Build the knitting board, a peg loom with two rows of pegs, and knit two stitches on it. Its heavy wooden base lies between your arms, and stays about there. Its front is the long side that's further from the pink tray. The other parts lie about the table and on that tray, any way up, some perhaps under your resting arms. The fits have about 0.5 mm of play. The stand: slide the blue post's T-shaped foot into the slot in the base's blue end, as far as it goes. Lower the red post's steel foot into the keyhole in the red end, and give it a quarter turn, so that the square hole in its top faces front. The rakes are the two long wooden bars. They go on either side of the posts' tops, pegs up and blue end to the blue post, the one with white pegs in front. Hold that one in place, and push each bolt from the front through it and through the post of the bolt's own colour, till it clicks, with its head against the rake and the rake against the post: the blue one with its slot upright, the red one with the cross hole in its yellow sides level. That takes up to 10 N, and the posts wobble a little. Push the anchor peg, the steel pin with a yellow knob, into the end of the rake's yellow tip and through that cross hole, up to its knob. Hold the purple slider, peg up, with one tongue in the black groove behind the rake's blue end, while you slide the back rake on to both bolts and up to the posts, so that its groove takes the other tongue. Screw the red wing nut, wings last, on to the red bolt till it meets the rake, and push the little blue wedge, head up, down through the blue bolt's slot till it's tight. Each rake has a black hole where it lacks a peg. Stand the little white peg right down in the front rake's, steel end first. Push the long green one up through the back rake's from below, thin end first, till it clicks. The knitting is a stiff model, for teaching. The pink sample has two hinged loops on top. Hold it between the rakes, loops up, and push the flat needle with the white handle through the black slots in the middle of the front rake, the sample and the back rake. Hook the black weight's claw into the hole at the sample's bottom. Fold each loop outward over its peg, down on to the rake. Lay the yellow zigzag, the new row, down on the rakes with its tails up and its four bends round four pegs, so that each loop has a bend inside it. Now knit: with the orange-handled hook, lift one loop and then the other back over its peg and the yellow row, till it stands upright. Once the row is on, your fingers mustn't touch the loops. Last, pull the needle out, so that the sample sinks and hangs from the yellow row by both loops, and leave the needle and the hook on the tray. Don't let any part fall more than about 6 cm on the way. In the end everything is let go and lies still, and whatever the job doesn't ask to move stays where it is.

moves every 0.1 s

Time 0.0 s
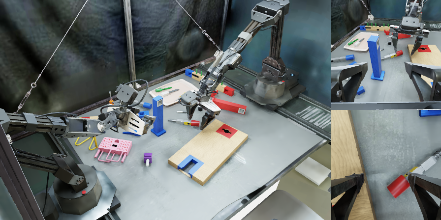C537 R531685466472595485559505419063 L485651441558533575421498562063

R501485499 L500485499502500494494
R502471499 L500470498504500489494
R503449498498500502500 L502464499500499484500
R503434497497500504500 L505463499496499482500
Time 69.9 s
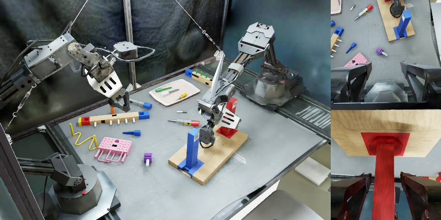C537 R563675462549571551574498432040 L472618407542587527446500584049

R501495499 L503508500499501504500
R501495499 L503508499498502503500
R501495499 L503508499498502503500
R502495499 L503508499498502503500
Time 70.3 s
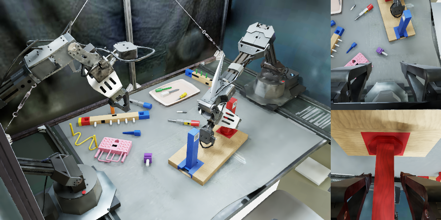C537 R563675462549570551574498432040 L472618407542587527446500584049

R501495499 L503507500499502503500
R500496498 L502508500499501503500
R501497498 L503507500498501503500
R500497499 L503507500498502503500
R500496498 L503508499498502504500
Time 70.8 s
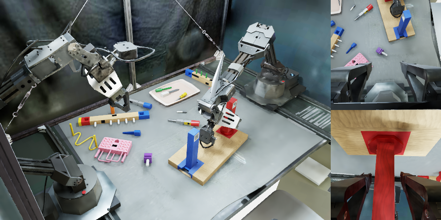C537 R563675462549570551574498432040 L472618407542587527446500584049

R500496498 L502508499498501503500
R500496498 L502508499499501503500
R500497498 L503508500499501504500
R500497499 L503507499499502503500
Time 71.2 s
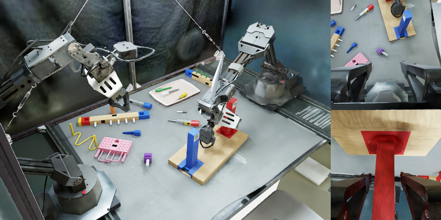C537 R563675462550570551574498432040 L472618407541587527445500584049

R500497498 L503508499498502503500
R500497498 L503508500498502503500
R500496498 L502508500498502503500
R500496498 L502507500499501503500
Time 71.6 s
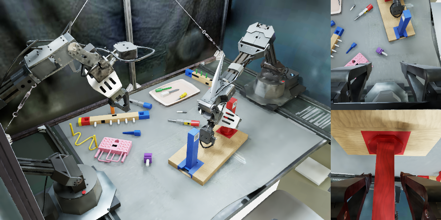C537 R563675462550570551574498432040 L472618407542587527446500584049

R500497499 L502508500499501504500
R500497499 L503507499498502503500
R500497499 L503508499498502503500
R500496498 L503508499498501503500
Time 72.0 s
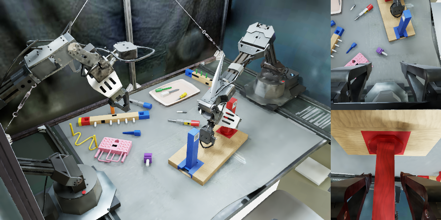C537 R563675462550570551574498432040 L472618407542587527446500584049

R500497499 L503508500498501503500
R500497499 L503508499498502503500
R494488492 L503507499499502503500
R489481486 L502508500499502504500
R486472483498500503500 L503507500499502503500
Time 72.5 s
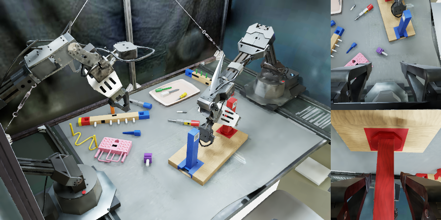C537 R561670460549571551574498432040 L472618407542587527446500584049

R486467483496500504500 L503508499498502503500
R490474488496500504500 L503508499498501503500
R494471493494500505500 L510503499498504501484
R497464496492500507500 L518497499497506499484
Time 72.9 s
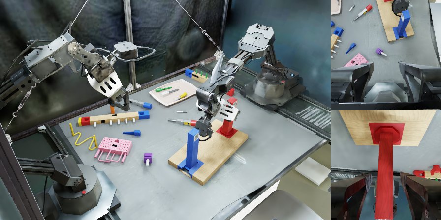C537 R559662457547574548574497433040 L473618407543586526447501585038

R497453497489500510500 L523493500497507498491
R498449499488501511500 L531495501497508495500
R498450501488501512500 L537500502496509493500
R499451503488501511500 L540502502496510491500
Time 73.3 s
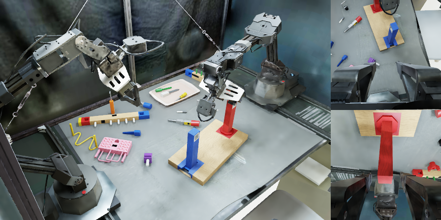C537 R559647457538584539574498433040 L483614407553582520456507589034

R501453506489501511500 L540504504496508490500
R502455508489502511500 L540506505496507490500
R503456509489502511500 L540509505496506490500
R501471507493502507500 L527510504496504494500
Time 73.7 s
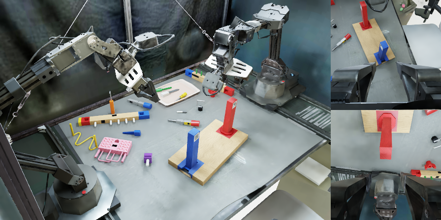C537 R560633459528592528574498433040 L495613409566574514464515592034

R501471510493502507500 L525512507496502493500
R503468513492503508500 L528512511497501491500
R504460515489503510500 L532512514496500489500
R502472510492502508500 L523511509497501494500
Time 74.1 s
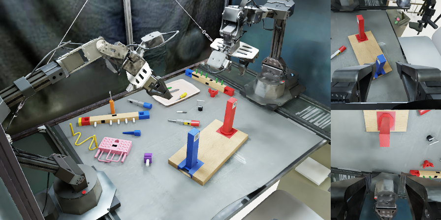C537 R562622463520596519574498432040 L504613414575565513466520592034

R503474512493502507500 L519513513497498494500
R506471515492503509500 L520513517497497492500
R507465519490503510500 L523514524497495490500
R504476513493503507500 L516514516497496494500
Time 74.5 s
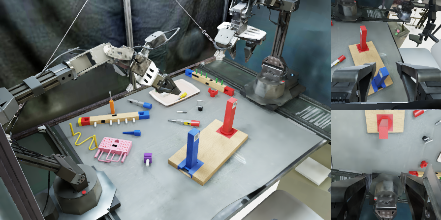C537 R565612467512599510573498432040 L510614421581555517464525590034

R505478514493503507500 L512515517497495495500
R507476517492503509500 L511517521497493494500
R510469521490503511500 L511520529497490493500
R512469522489504511500 L507521531498489494500
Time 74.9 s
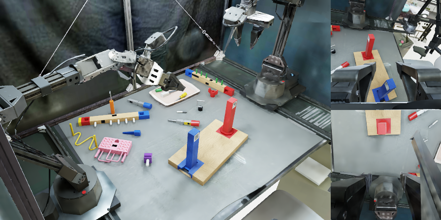C537 R569602474501600499572499431040 L513617430584547526457529586034

R512472523490504510500 L503523531498489496500
R511476522491504509500 L501523528498489497500
R506484515494503507500 L500519519498492498500
R505489512495503506500 L499518514498494499500
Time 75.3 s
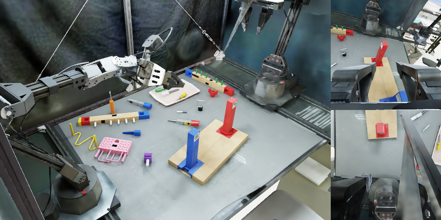C537 R574594481491599489570499429040 L513621440583542537448532579034

R504493510496503505500 L498519512497494500500
R503493510496503505500 L497519511497495501500
R502495508496503503500 L498518509498496501500
R500497506497503503500 L499517506498497501500
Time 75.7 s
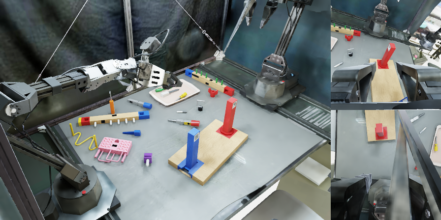C537 R578591485485598484569499428040 L511623445580541543443533575034

R499498504498503502500 L499516504498497501500
R498499502498502502500 L500515503498498502500
R498498503498502502500 L500514504498498502500
R498498503498502502500 L499515504
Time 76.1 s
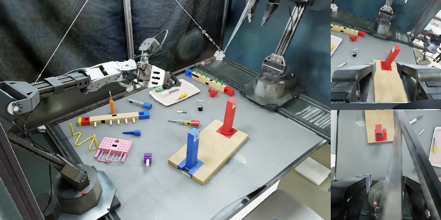C537 R579589487482596481569499427040 L510625447579541546440534572034

R497500502 L499514503498499501500
R496501499 L500513500
R494503498 L502512497
R494503497 L503511496498501502500
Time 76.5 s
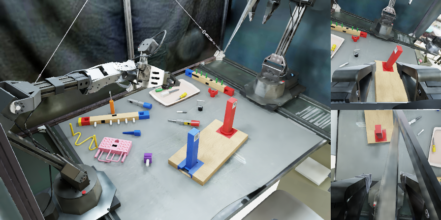C537 R580588488480596480569499427040 L509625449578541548439534571034

R494503497 L502511496498501502500
R494503497 L503510495498502502500
R494503497 L503510494498502502500
R494503497 L503510495498502502500
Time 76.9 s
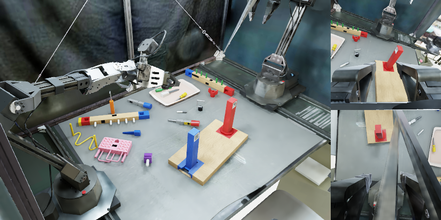C537 R580588488480596480568499427040 L509626449578541548438534571034

R494503497 L503510494498502502500
R494503497 L503510495499502502500
R494503497 L504509495498502502500
R494504496 L504510495498502502500
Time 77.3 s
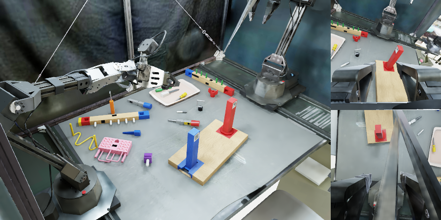C537 R580588488480596480568499427040 L509626449577541548438534571034

R494503497 L504510494498502502500
R494503497 L504510494498502502500
R494503497 L504509495498502501500
R502499507497503503500 L497517506498497502500
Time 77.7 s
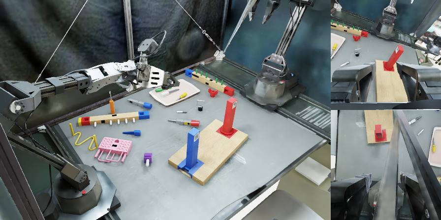C537 R580588489480596480568499427040 L509626449577541549438534570034

R509495516493504508500 L489526516498491502500
R514492522491504510500 L485530522498488502500
R511502519493505508500 L482532522497487503500
R506513515495505507500 L479534520496487504500
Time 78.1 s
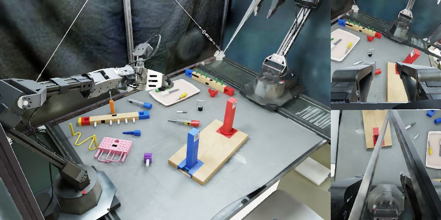C537 R586587496469591472566499425040 L503633458568542560427534559034

R503518511495504506500 L479533519497487504500
R497527505498504503500 L477535516496487505500
R492536499500504499500 L475536514496488505500
R489539495501502498500 L474535513496488506500
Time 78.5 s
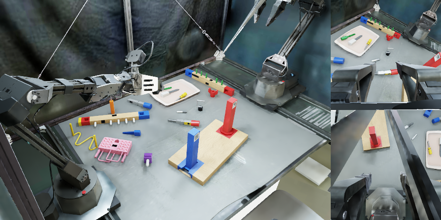C537 R587596499464588470563500422040 L494642466555546569417532545034

R490541495502502497500 L472535511496488506500
R490542495502502497500 L471536509496488507500
R491542495502501497500 L471536507495488507500
R493539496502501498500 L470535505495488507500
